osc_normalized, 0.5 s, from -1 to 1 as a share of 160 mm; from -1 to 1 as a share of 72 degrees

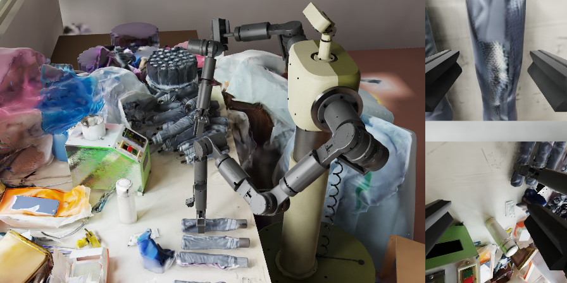R 432 -85 256, 22 50 -84, -7 86 50, 72. L 440 172 36, 0 0 -100, -10 -100 0, 66. Camera 533 1500 1315, -8 -82 -56, -99 10 0

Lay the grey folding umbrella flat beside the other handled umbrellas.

[0.000, 0.000, 0.000, 0.000, 0.000, 0.000, -0.89, 0.006, -0.001, 0.531, 0.001, -0.003, -0.003, -0.75]
